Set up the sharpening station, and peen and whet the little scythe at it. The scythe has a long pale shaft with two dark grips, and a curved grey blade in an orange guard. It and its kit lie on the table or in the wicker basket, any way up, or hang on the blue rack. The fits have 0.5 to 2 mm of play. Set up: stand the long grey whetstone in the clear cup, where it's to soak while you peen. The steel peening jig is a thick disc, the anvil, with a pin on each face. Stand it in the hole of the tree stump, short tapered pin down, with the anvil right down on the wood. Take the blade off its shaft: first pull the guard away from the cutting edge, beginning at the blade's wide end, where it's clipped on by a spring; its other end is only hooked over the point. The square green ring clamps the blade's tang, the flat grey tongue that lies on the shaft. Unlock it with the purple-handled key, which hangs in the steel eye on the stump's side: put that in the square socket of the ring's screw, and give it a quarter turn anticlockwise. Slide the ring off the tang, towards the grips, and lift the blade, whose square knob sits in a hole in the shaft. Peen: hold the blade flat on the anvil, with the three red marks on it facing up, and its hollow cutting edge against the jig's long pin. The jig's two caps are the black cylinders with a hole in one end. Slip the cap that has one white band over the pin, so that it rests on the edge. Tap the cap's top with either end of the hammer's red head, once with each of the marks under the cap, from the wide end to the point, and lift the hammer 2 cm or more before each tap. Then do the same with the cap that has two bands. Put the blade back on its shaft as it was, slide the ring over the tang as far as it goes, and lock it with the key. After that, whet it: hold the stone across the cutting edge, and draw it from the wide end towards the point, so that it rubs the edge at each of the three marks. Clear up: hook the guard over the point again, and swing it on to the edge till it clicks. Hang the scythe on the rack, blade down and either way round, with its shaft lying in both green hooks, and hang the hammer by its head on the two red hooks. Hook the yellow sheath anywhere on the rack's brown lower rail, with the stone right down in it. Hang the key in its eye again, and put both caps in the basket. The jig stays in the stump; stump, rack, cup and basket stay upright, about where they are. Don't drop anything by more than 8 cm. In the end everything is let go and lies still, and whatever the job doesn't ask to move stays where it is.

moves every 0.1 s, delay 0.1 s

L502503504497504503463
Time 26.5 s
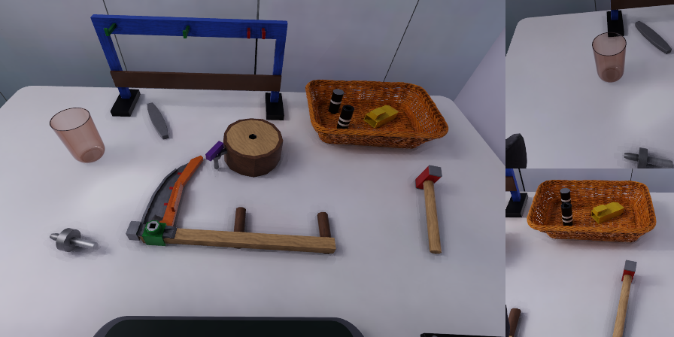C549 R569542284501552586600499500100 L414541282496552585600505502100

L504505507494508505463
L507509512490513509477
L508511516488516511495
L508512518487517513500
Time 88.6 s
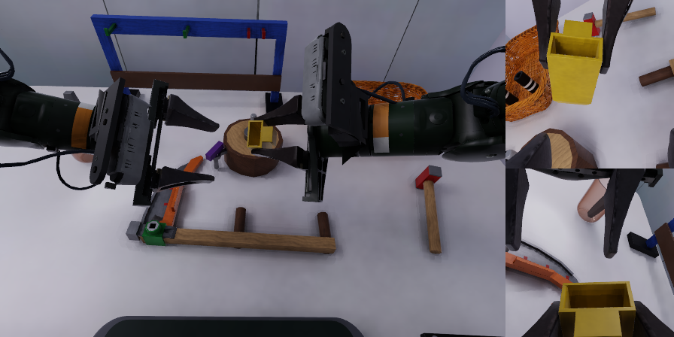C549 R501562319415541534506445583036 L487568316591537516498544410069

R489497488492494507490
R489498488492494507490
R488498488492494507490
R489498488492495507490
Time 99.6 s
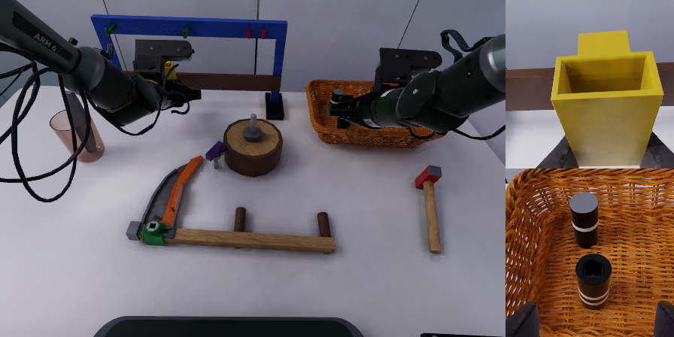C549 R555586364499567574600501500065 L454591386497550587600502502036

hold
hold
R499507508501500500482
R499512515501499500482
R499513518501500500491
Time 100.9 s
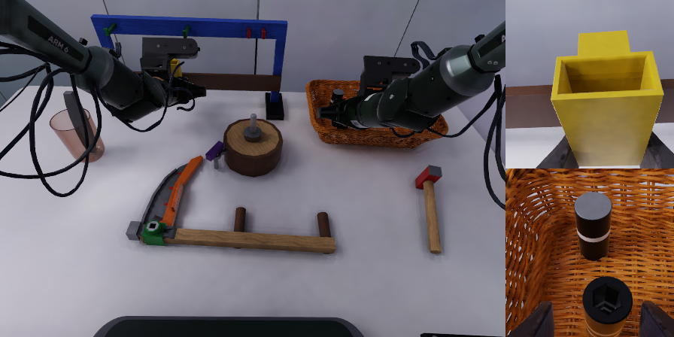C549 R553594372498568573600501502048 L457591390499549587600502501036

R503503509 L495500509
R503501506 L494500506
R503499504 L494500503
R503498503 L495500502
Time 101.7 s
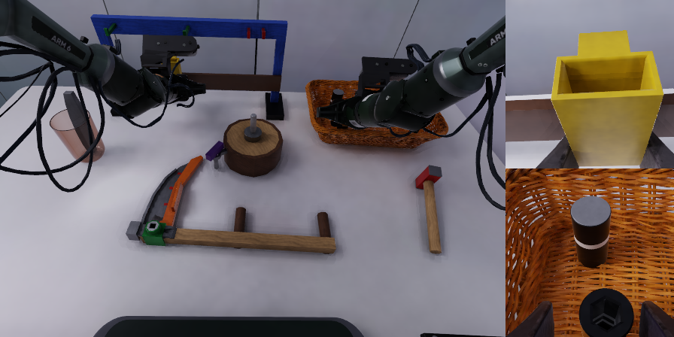C549 R554595375499567574600501501048 L456592392498549587600501501036

hold
hold
hold
R500500500500500500460
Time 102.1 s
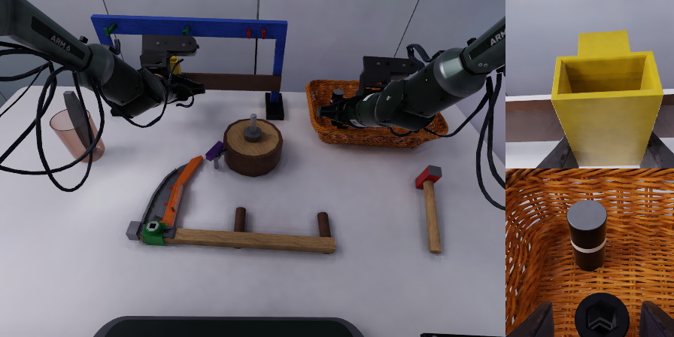C549 R554595375499567575600501501048 L456592392498549587600502501036

R500500499500499500460
R500500500500500500467
R500500499500500500475
R500500499500500500475
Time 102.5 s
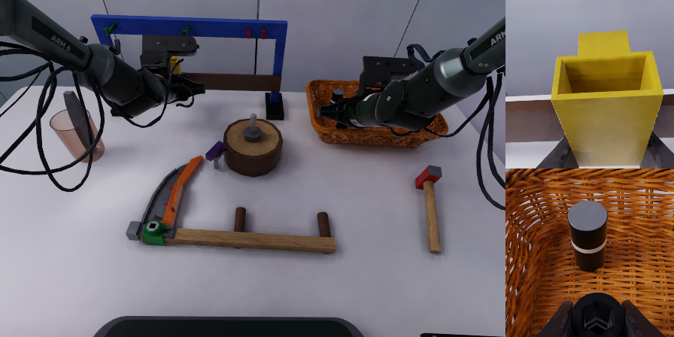C549 R554595375498567575600501501025 L456592392498549587600502501036

R500501499500500500475
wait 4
R500487499 L500503500
R500475499 L500507500
R500463498500500501490 L500509500
R499456497 L499510501
R500460488499503507490 L499509501
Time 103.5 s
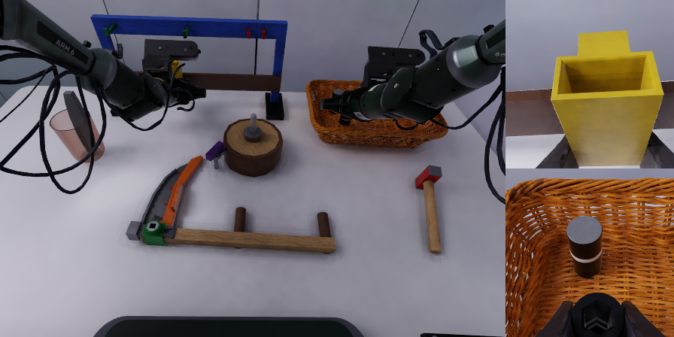C549 R555589374499567574600501501025 L456594392499550586600503500036

R500466479497505512490 L499509502
R501479470493508517490 L498509502
R502490464489509519490 L498508502
R503497462486510521490 L498505502
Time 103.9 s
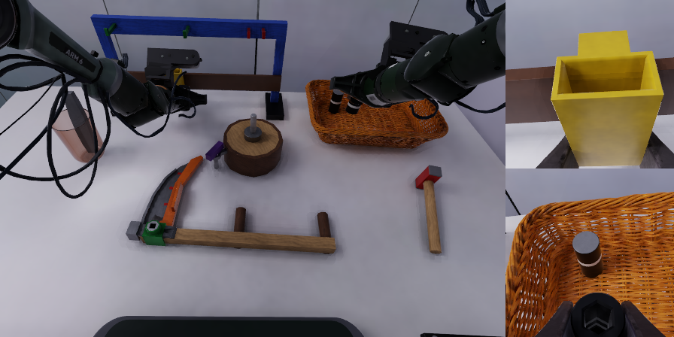C549 R555579368496569573599513494025 L456598392499551586600503500036

R502499462486511521490 L498503502
R502499462486512521490 L498501501
R501500462486512520490 L498499501
R501502464486512520490 L498497501
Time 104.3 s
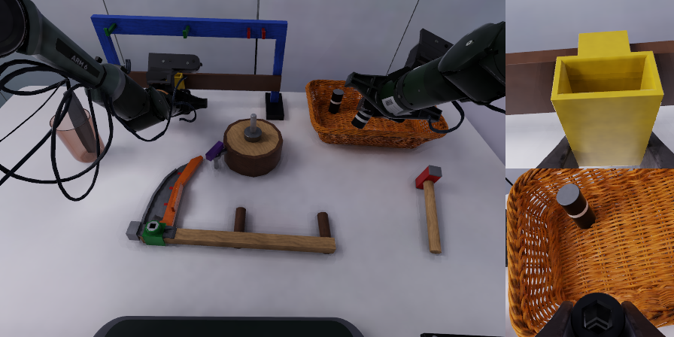C549 R557579356489577563592532478025 L456600392499551586600503500036

R501503465486513519490 L498497501
R500505466486512518490 L498497501
R500505467485513519490 L499498501
R499506469485513518490
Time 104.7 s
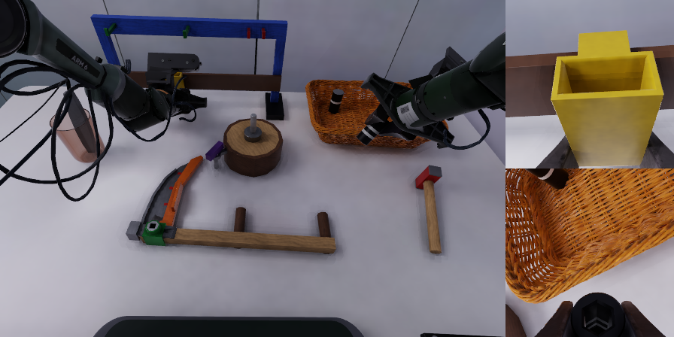C549 R558581346483583554580544458025 L456600392499550587600502500036

R499507470485514518490
R498507471485514518490
R498508471485514518490
R497508472485514518490
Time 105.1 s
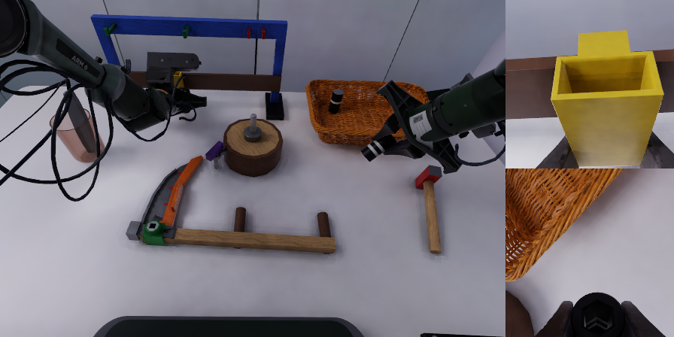C549 R559584337476587544563549439025 L456600392498549587600502501036

R497508473484514517490
R497508475484514517490
R496509475484514517490
R496510475483514517490
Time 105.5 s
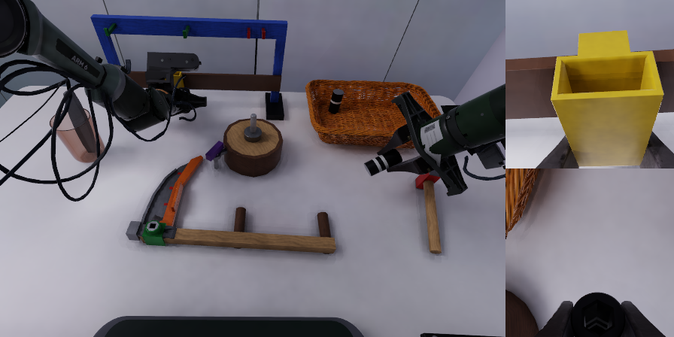C549 R560586329468588535542546422025 L456600392498549587600502501036

R495512474482514517490
R494513473482514518490
R494513473482514518490
R494513474482514518490
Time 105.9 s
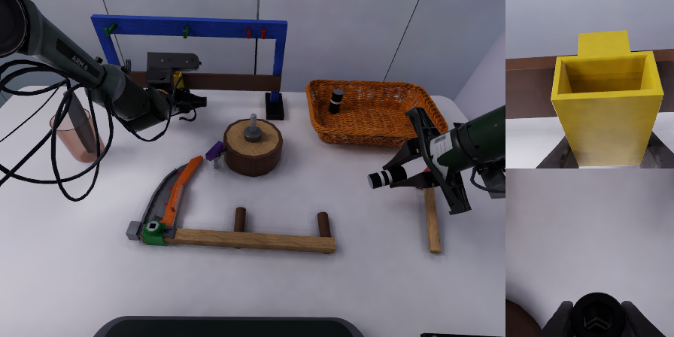C549 R561590323460588527521537410026 L456600392498549587600502501036

R494512474482514518490
R493512474483514519490
R493511474483514519490
R492511475483514519490
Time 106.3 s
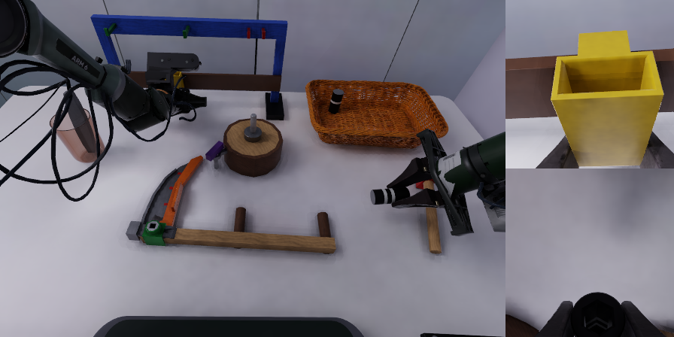C549 R561595315451585520500523403026 L456600392498549587600502501036

R492510475483514519490
R492511479486511517490
R492511484490508514490
R491510489493506511490
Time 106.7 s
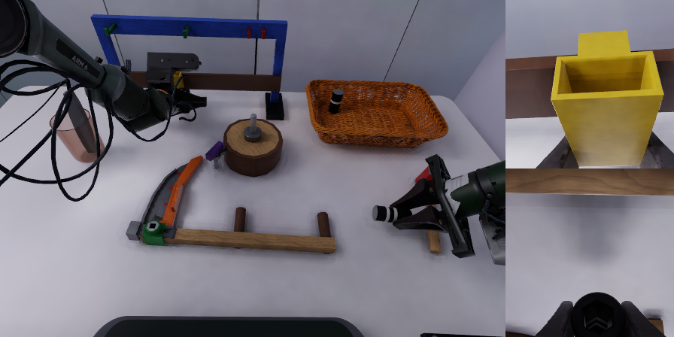C549 R562600309441580515483505402026 L456600392498549587600502501036

R491505493496503508490
R491503496498501506490
R492504497499500505490
R493505497500500504490
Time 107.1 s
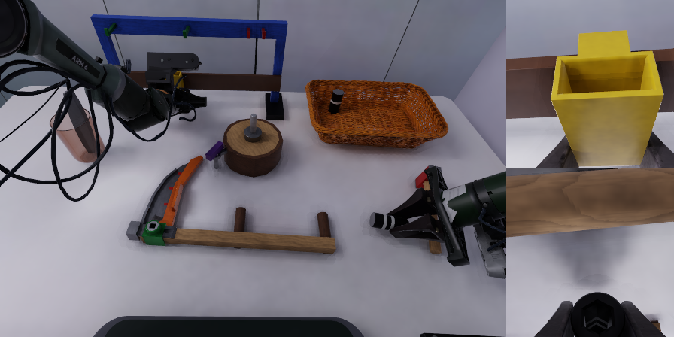C549 R561603307438577514478500402026 L456600392498549587600502501036

R494505497500500504490
R494504498500500504490
R494504498500500504490
R494504498500500503490
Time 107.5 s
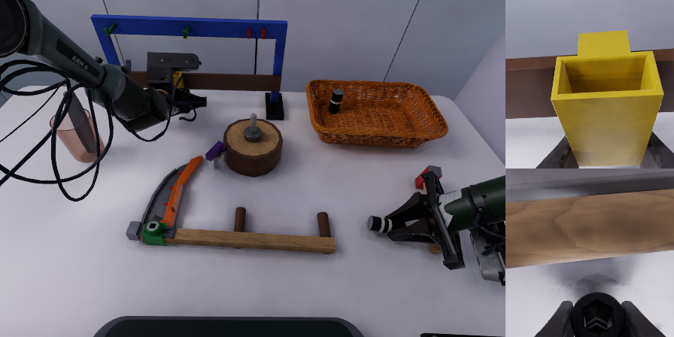C549 R561605307437577514478500402026 L456600392498549587600502501036

R494502498500500503490
R494499498500500503490
R494498498500500504490
R493497498500500504490
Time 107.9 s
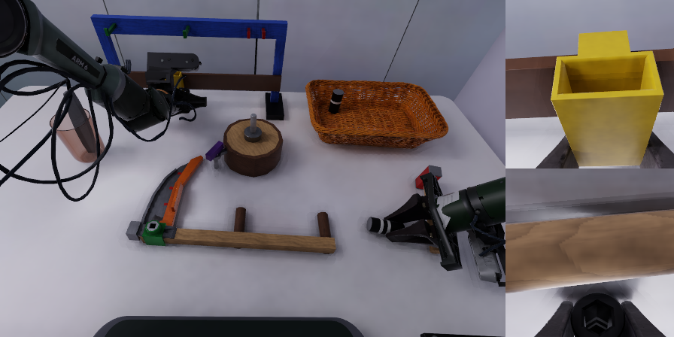C549 R561607308438577514478501402026 L456600392498549587600502501036

R493497498500500504490
R493497498499500504490
R494497498499499504490
R494497498500499503490
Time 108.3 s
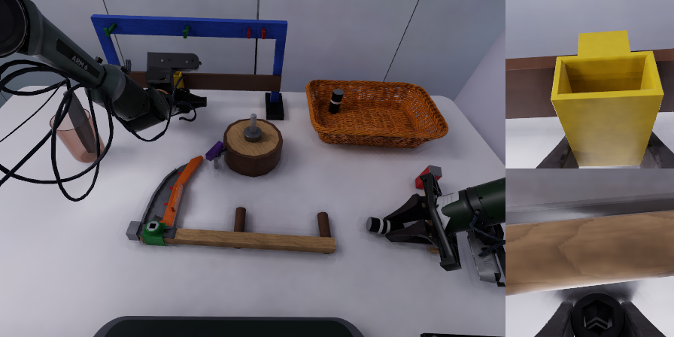C549 R561607308437577515478500402026 L456600392498549587600502501036

R496497499
R498498500
hold
hold
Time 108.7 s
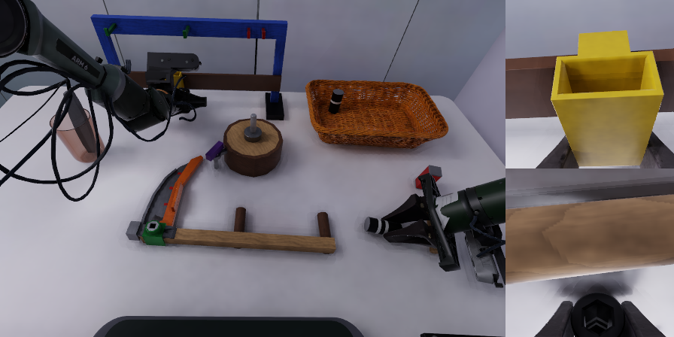C549 R559606307435575514478500402026 L456600392498549587600502501036

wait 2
R500500500500500500514 L500500500500500500518
R500500500500500500513 L500500500500500500518
R500500500500500500511 L500500500500500500515
hold
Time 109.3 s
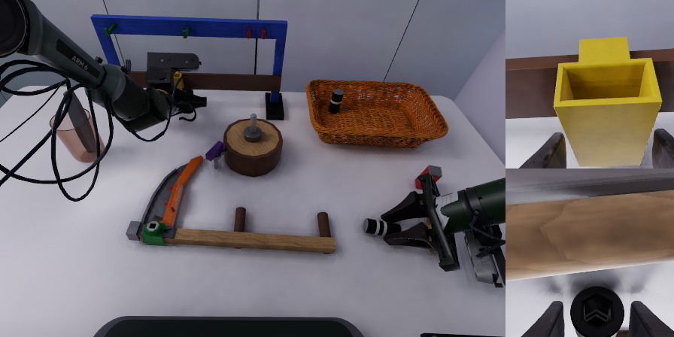C549 R559606307435575514478500402037 L456600392498549587600502501052

hold
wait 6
R504492499 L500490486
R507483498 L500481473
R510474497 L502479461495502495487
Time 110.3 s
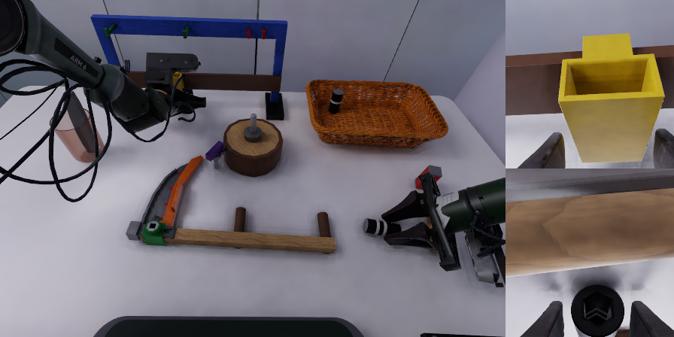C549 R560605307435575514478500402037 L455599390498550587600503501052

R511469496 L508480457491505491487
R509476498 L509488468491504491493
R507486500 L512497468487506490500
R504494501 L513502464483507489500
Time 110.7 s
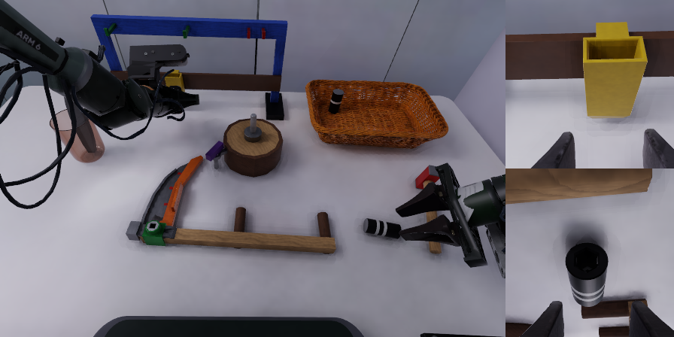C549 R562597305435575513479499402037 L455593380503555583600495500040

R503497503 L513503457479507488500
R503498504 L512503454477507488500
R501498503502495498514 L510503452476506489500
R498498503504490496514 L510504450475506491500
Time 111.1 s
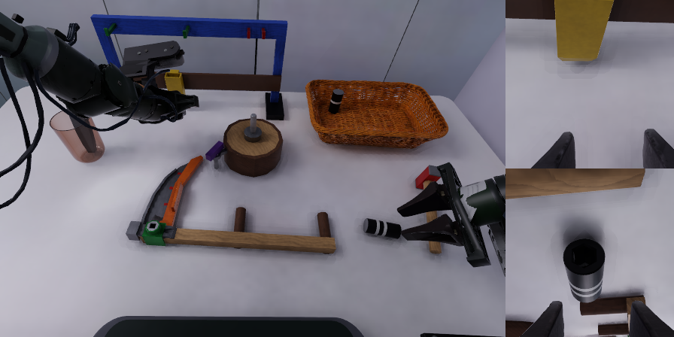C549 R562597305435574513479499402041 L459592367516570569598481496040

R495498501506484495508 L510504448474505494500
R492498500508479494500 L510504447473505496500
R495499501507484496500 L506504460480503498500
R495499501508483496500 L506503460481503501500
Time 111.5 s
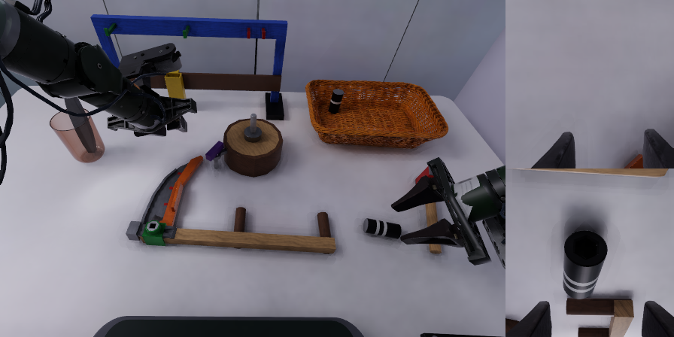C549 R560596304436577507494504400051 L462593352525584548596473498040

R494499501508481495500 L507501459480504503500
R496499501507484496500 L507499466484503503500
R496499501507483495500 L508498463483505506500
R495500501508481495500 L509498459481505508500
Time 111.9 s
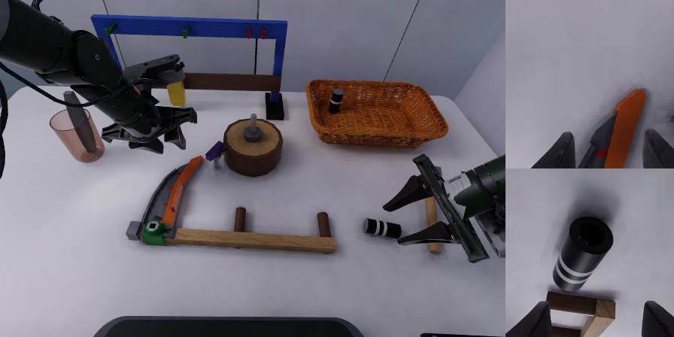C549 R558596304438578500512510401051 L463593342523593530597475501040

R496500502507485496500 L507497467485504507500
R496500503508483496500 L505498464485505510500
R495500503509481495500 L505498461484505512500
R494500503510477494500 L507498456483506516500
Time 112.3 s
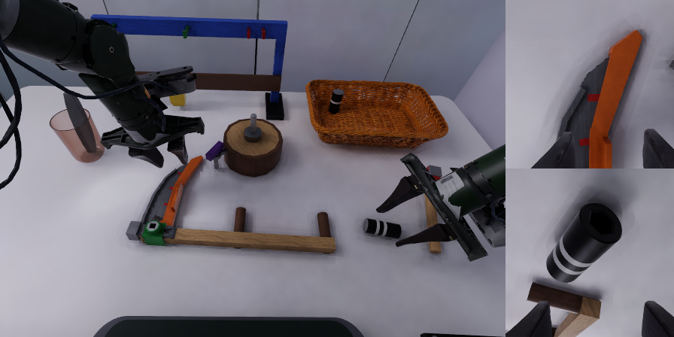C549 R555596303440580494530515406051 L465593331516598513599483501040

R494500503511476494500 L505499454483507520500
R494500503511475495500 L501501466488505515500
R494500504511475495500 L497502479492503510500
R493500504511475496500 L496502490496501505500
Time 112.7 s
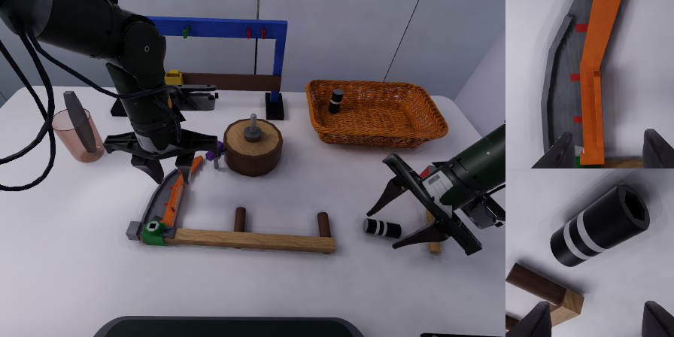C549 R552596301446583486554521419051 L468591321501600499600499496040

R493500504512475496500 L497502494497501503500
R493500504512475496500 L498502495498501503500
R493500505512475496500 L498502495498501503500
R493500506511476496500 L498501496
